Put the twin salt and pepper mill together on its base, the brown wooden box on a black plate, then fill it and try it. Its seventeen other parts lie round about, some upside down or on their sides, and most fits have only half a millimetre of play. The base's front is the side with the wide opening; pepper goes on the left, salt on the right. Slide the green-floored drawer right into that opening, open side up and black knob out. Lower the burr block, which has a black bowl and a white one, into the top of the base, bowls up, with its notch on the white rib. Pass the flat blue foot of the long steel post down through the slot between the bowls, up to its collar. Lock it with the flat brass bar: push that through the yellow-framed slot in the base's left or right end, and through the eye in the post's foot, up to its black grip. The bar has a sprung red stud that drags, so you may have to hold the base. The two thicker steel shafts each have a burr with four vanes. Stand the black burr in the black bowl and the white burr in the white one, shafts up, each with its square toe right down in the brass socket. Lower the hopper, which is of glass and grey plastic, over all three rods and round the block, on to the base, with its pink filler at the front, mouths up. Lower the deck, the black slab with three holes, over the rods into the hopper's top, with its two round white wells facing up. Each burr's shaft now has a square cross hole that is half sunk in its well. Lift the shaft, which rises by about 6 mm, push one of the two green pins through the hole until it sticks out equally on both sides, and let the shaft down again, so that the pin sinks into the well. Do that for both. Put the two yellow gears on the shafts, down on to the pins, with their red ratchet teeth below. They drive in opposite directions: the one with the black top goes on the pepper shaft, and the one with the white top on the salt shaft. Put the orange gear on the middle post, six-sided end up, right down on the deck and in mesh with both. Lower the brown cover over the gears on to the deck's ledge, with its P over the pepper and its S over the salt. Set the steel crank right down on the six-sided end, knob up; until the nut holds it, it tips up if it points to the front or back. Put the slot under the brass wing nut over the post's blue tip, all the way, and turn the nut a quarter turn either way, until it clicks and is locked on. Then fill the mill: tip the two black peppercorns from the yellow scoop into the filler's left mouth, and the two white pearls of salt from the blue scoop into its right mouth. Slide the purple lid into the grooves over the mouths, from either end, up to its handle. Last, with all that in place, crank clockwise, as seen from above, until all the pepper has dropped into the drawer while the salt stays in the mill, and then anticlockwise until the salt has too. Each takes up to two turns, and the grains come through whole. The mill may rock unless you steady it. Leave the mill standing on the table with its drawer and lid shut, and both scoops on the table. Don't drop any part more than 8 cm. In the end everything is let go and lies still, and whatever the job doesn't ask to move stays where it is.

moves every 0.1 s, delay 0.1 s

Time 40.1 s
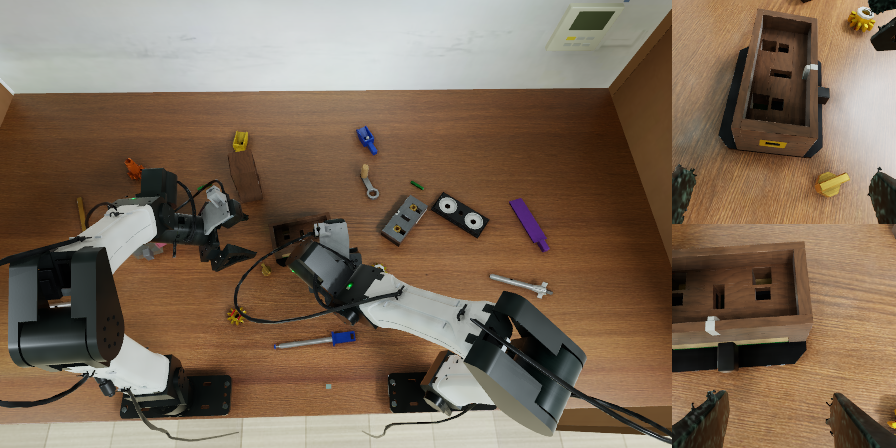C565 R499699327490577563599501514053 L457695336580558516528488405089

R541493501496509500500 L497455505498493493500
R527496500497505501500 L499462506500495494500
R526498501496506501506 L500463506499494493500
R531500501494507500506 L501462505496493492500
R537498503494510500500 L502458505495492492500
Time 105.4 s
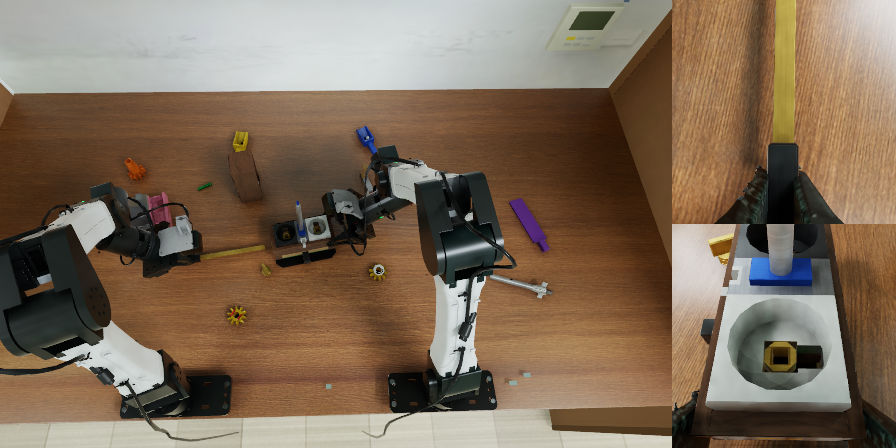C565 R495709346420558483479500598064 L423712329547588509519500402014

L509495502501499495490
L507494502502499495490
L506494502502499496490
L506494502502499496490
L506494502502499496490
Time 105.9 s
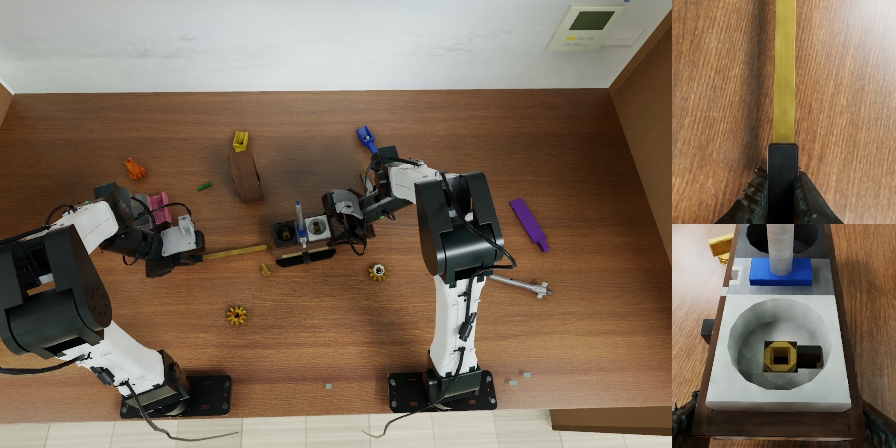C565 R495709346420558483479500598064 L424712329548587509520499402014

L506494502502500496490
L504495502502500497490
L502495502
L501496501
L500497500
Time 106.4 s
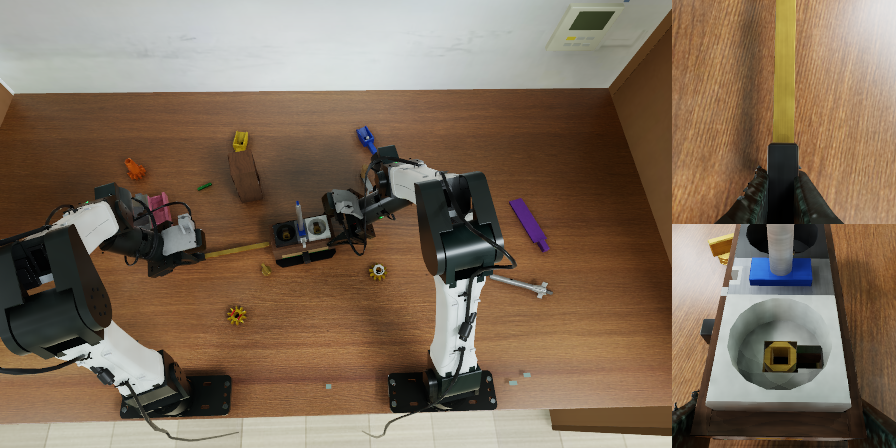C565 R495709346420558483479500598064 L426712330551585511521500402014

L499498500
hold
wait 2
L502501500
L504501501
L504501500
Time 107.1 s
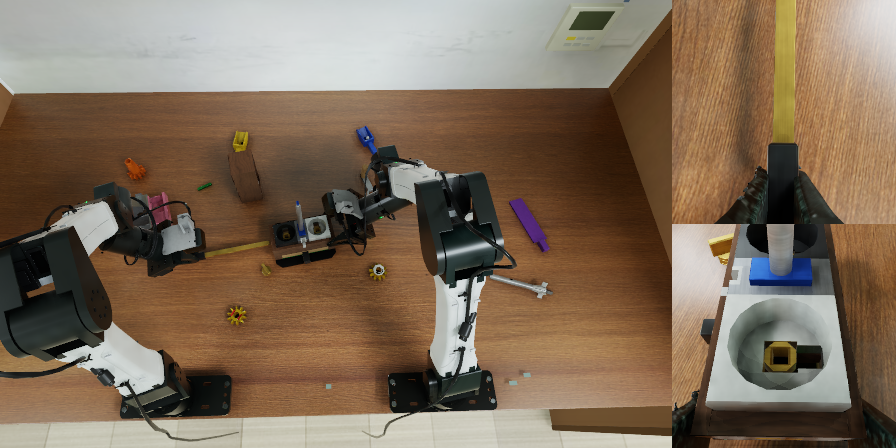C565 R495709346420558483479500598064 L426711330551585511521501402014

L502501501
hold
hold
L500501501500498501490
L500500502
L500500501
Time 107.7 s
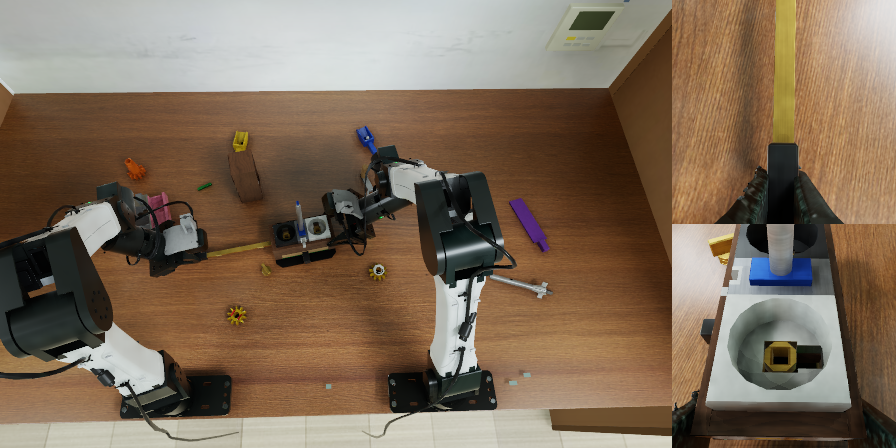C565 R495709346420558483479500598064 L427711330551585511521501402014

hold
hold
hold
hold
hold
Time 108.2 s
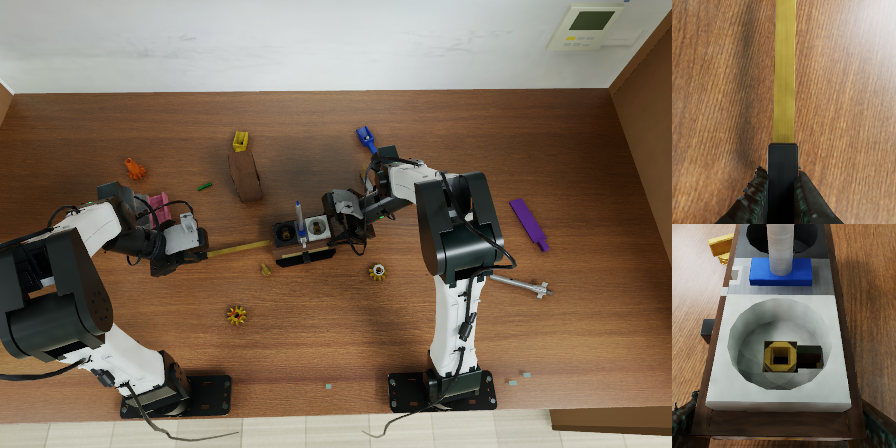C565 R495709346420558483479500598064 L427711330551585512522500402014

L501501500
L503500500
L505500500
L506500499
L504500499
L502500499
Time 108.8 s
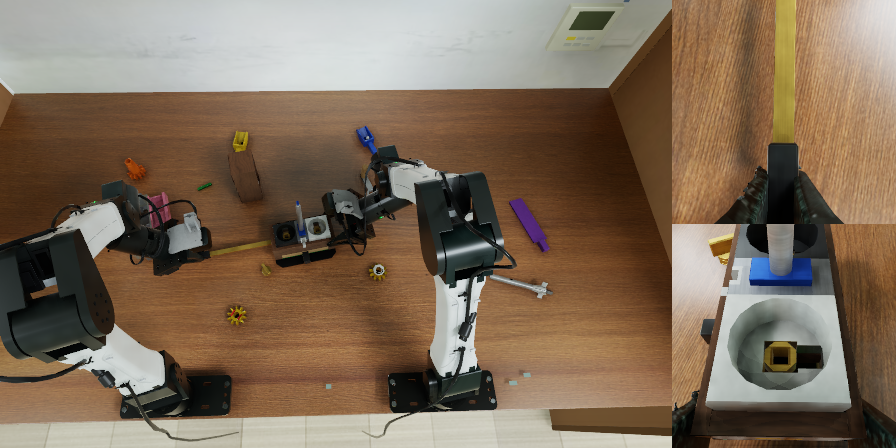C565 R495709346420558483479500598064 L429711331550586512521501402014

hold
hold
R499499500500500501507 L500500500500500500507
R498499500
R498499499 L503499501501500499500
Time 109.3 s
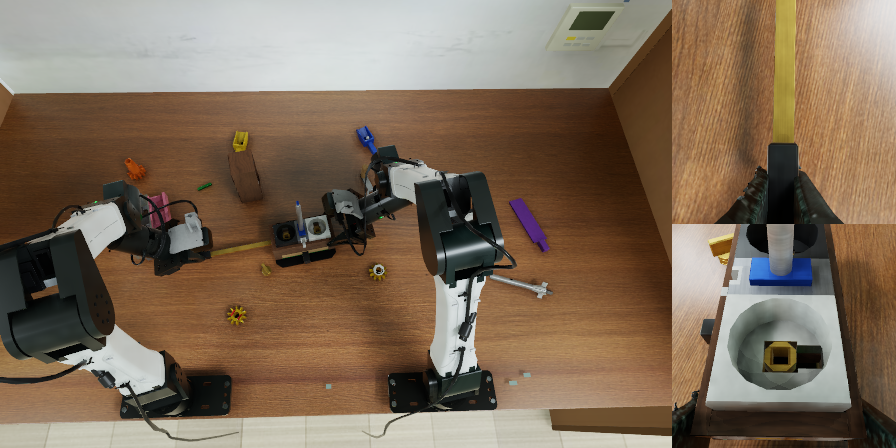C565 R495709346420558483479500598064 L429711331550586512522501402014

R497499499 L506498501501501498500
R497499498 L509498501
R497498498 L511498502
R497498498 L510498501
R497498498 L511499501
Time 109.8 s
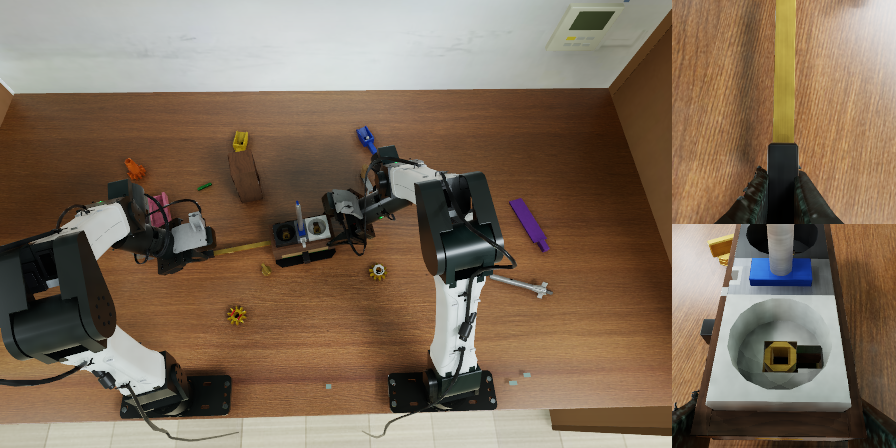C565 R495709346420558483479500598064 L431711331550586512521502402014

R497498498 L512499501
R497498498 L513499502500500497500
R497498498 L512499501499500496500
R497498498 L509499500499500496500
R497498498 L508498500499500496500
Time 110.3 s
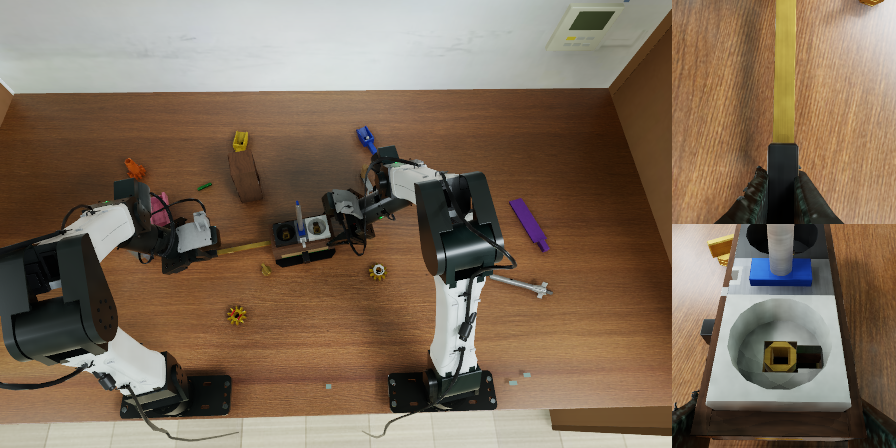C565 R495709346420558483479500598064 L432711332549586512521502402014

R497498498 L508498500499500496500
R497498498 L508498500500500496500
R497498498 L508498500500500496500
R497498498 L507498500500500496500
R497498498 L506498501500501497500
R497498498 L506498501500501497500
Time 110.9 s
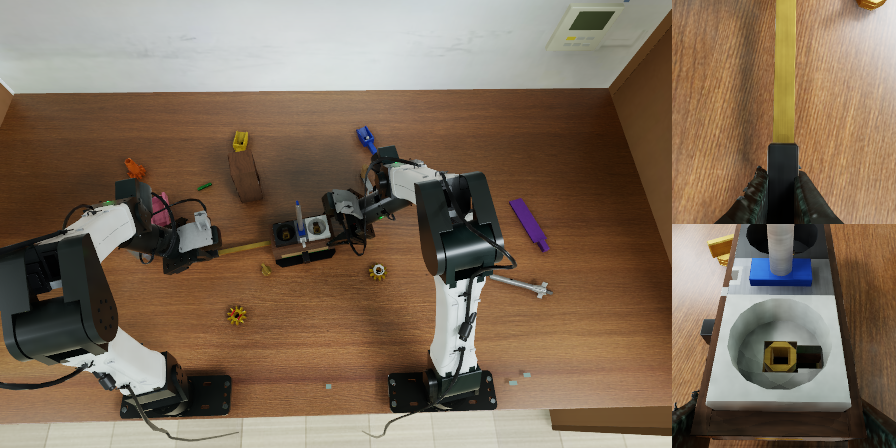C565 R495709346420558483479500598064 L433711331549586512522501402014

R497498498 L505498501501501497500
R497498498 L504498501501501497500
R497498498 L504498501501501497500
R497498498 L504499501
R497498498 L503499501
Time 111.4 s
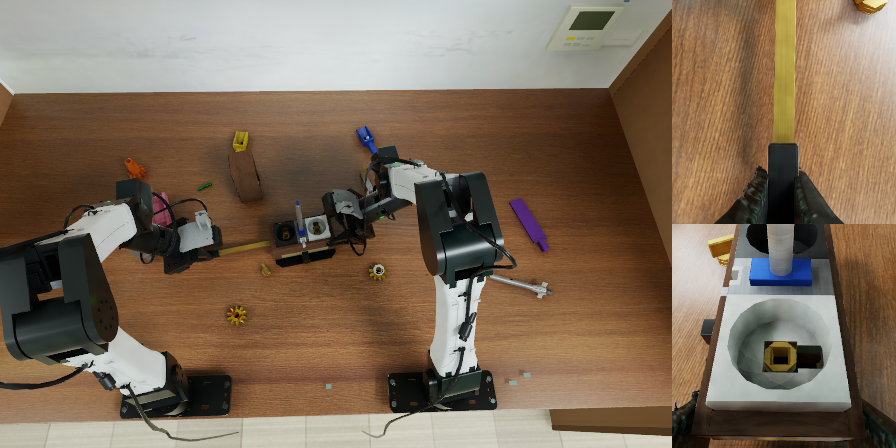C565 R495709346420558483479500598064 L433711332550586512522501402014

R497498498 L503499501
R497498498 L502499501
R497498498 L502500500
R497498498
R497498498
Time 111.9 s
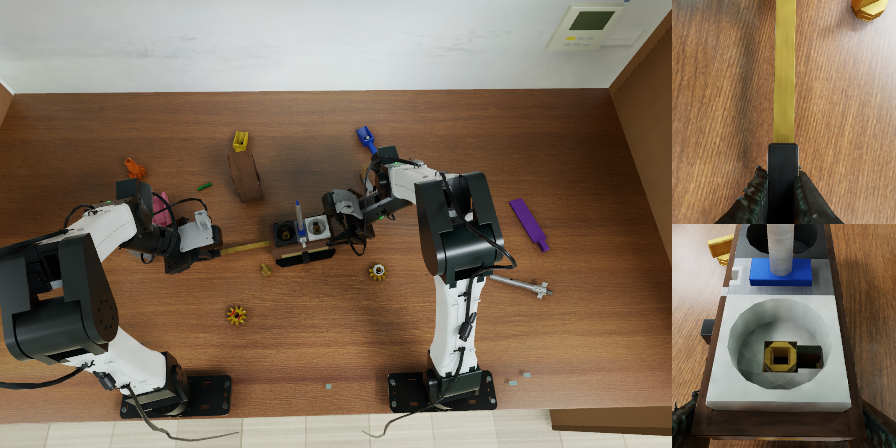C565 R495709346420558483479500598064 L434711332551585512522501402014

R497498498
R497498498
R497498498
R497498498
R497498498 L499502500
R497498498 L500503501499500503500
R497498498 L503502501499500502500
R497498498 L505501501499500501500
